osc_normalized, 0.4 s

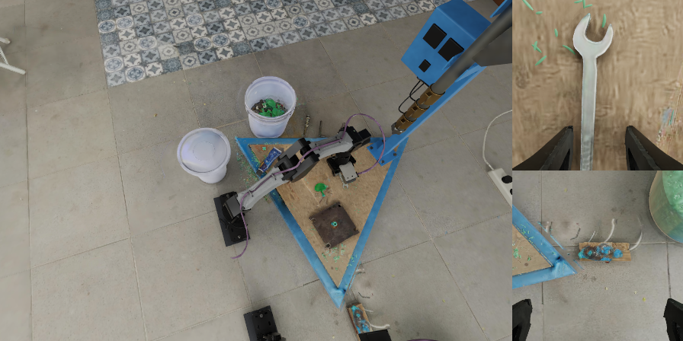R 277 -276 307, 49 -1 -87, -2 -100 0, 90. L 491 282 17, 4 -26 -96, -100 -8 -2, 35. Camera 27 7 1054, 11 35 -93, 96 -30 0

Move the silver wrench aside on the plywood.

[0.000, 0.000, 0.000, 0.000, 0.000, 0.000, -1.00, 0.007, -0.007, -0.071, 0.000, -0.011, -0.010, 0.25]
